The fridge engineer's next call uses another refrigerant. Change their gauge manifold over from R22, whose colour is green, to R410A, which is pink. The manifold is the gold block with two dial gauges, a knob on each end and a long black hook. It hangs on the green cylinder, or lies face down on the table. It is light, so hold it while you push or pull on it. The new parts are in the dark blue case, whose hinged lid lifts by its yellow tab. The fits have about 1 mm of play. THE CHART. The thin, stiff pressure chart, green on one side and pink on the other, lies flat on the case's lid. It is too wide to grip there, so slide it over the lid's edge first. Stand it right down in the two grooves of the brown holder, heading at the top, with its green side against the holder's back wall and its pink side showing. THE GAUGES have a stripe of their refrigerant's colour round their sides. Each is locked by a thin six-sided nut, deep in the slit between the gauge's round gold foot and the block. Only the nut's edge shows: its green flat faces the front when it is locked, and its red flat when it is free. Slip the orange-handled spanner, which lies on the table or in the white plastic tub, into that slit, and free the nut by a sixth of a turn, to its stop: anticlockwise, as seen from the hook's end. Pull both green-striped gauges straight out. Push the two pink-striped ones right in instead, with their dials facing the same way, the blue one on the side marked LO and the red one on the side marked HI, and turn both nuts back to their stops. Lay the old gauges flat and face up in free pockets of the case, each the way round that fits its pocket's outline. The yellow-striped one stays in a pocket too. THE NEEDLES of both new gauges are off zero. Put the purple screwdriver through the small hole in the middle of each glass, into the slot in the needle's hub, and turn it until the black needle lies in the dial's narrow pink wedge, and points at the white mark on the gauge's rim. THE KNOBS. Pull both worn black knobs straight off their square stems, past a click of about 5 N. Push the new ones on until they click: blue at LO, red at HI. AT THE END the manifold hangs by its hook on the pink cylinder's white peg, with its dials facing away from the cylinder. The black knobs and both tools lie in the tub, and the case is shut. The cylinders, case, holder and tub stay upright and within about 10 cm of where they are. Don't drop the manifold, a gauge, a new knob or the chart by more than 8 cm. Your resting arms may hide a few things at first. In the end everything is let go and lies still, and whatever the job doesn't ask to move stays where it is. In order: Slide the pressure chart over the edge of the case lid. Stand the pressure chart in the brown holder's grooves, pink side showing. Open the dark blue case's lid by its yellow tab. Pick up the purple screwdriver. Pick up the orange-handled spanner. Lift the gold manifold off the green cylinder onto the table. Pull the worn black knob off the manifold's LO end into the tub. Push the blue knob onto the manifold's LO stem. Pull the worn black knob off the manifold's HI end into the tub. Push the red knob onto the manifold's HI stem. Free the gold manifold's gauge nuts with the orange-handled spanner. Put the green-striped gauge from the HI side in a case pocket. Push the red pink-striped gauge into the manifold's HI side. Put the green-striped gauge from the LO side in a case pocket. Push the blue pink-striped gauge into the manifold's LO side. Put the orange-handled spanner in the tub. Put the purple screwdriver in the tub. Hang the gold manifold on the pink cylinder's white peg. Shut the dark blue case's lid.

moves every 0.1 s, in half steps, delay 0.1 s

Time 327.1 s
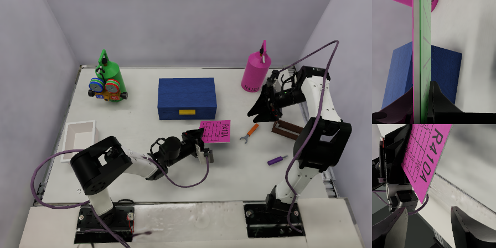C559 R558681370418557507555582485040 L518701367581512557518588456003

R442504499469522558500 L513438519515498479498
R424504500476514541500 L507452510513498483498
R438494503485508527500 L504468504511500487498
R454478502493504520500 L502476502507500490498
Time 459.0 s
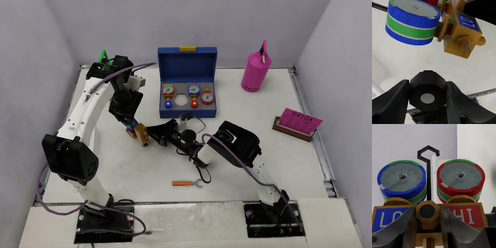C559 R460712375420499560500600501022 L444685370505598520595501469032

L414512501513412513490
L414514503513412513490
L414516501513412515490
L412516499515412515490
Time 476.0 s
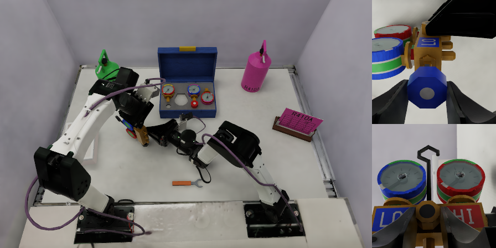C559 R460712375420499560500600501022 L455688369524592530576501435032

L500516504
L498512502
L498508502
L498506502
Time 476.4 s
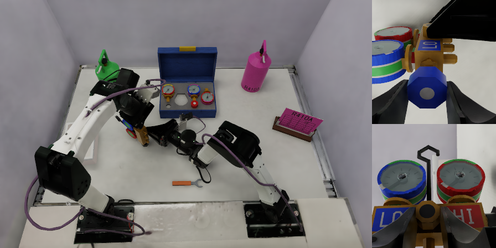C559 R460712375420499560500600501022 L455690369524592530576502435032

L498504500
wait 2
L498512498496500500490
L498522498
L494534492492500504490
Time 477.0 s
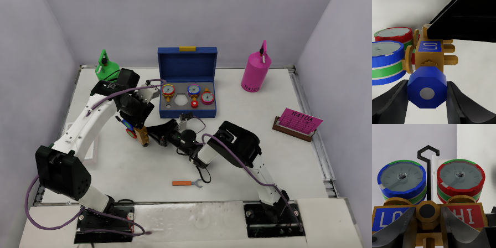C559 R460712375420499560500600501022 L456690370524592530576502435032

L495540486488500503490
L495534484486500505490
L493530482488500505490
L493532480486500505490
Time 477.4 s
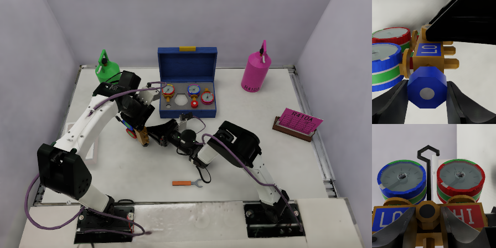C559 R460712375420499560500600501022 L455693369523593529575501434032

L491532481486500503490
L493530482488500503490
L495522488492500502490
L500512494496500500490
L498514494
L498514494
L498514494
L498514494
L498514494
L498514494
L498514494
L498514494
L498514494
L500514494
L500514492
L500514492
L498514494
L497514488492500502514
L495516482490500503513
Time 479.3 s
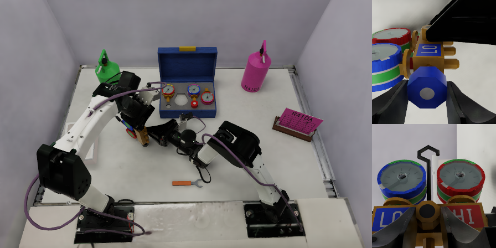C559 R460712375420499560500600501022 L455693369524593529575501434032

L491486476486500503513
L489444475488502503500
L472414503490500505500
L454404528492500506500
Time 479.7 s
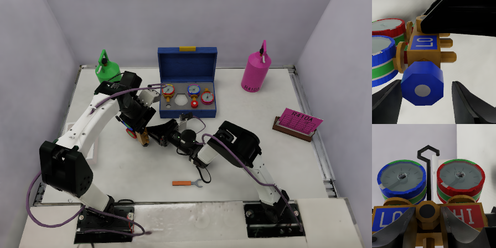C559 R460712375420499560500600501022 L455692368522595523575499434044

R500504500 L431424550487498509500
R498508500498498498490 L417444560483496511500
R498490500505498490490 L444464537488498507500
R498474498511498483490 L471474514494500504500
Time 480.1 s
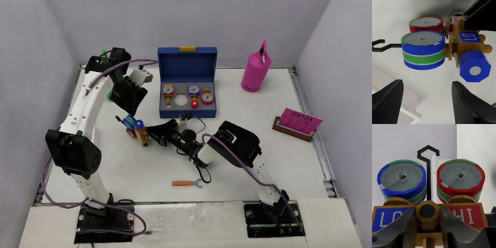C559 R460712375420499560500600501022 L446682381517596523577501436044

R498468498532498464490 L491482483
R498464498553500451490 L499476484
R500462500569502442490 L501476490
R502462506577504440490 L500476492
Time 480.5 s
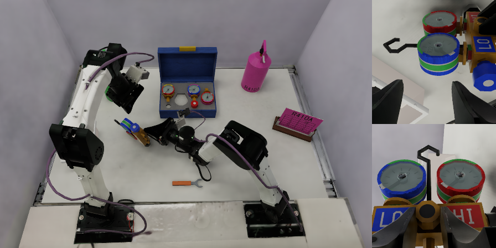C559 R458710373418507557518597514022 L443682382516597519577500436044

R507460514581508438490 L500476492
R509456523583510440490 L500478492
R508452530585514440490 L500480492
R508444538587518445490 L500486494
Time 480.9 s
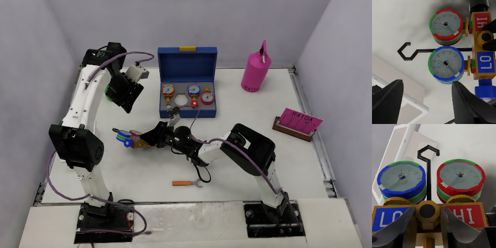C559 R456709366416513552543575550022 L443680382516597520577500436044

R502432540589520451490 L500488494
R498420540589520455490 L500490496
R494402540590518461490 L500492498
R488382539592518469490 L500492498
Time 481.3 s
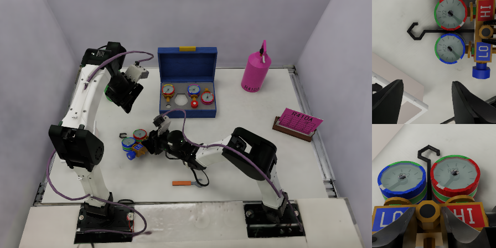C559 R457715364419525554559530575022 L443680381516597519577500436044

R484366541593516475490 L502494498
R476352541595514481490 L502496500
R468346540597512485490
R460346532599510487490
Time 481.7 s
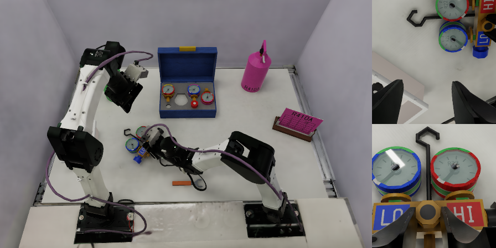C559 R458718363424530558555481581022 L443678381516596521577501436044

R466364530599512483490 L502504502
R472380533597514481490 L502504502
R480398537595514477490 L502504502
R486412535593516475490 L502504502
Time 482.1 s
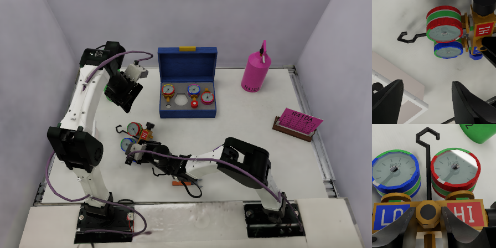C559 R451711359423522560537439570022 L443678381516596521577501436044

R496428540594518471490 L502504502
R502440538592520469490 L502504502
R506450536588520467490 L502504502
R508458532586520467490 L502504502
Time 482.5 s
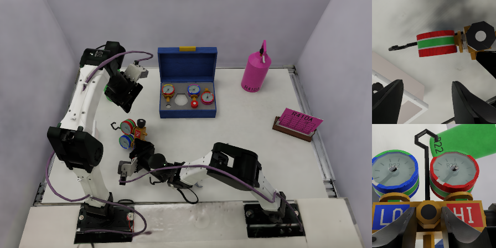C559 R448709358423513562515408537022 L443678380516596521577501436044

R512456535561522483490 L502504502
R516452537538522500490
R518446539517522517490
R518442541507522526490
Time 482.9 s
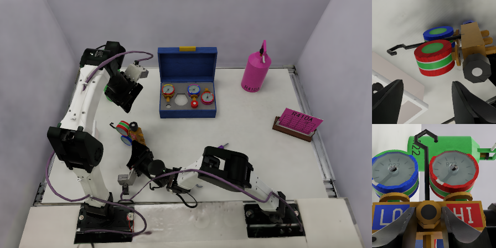C559 R447711357423510563492401506022 L443678380516596521577501436044

R518440539500522534490
R516440539498522536490
R514440537498520536490
R510442531498516534490
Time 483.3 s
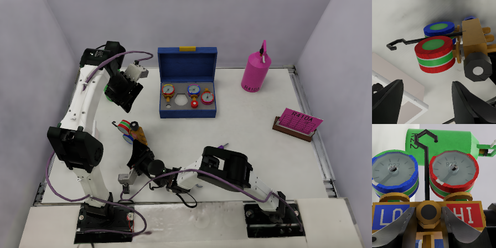C559 R448711359426510566490401505022 L443678381516596521577501436044

R505442518500508532490
R496442504503502528490
R486446491505496524490
R483446485507492522490
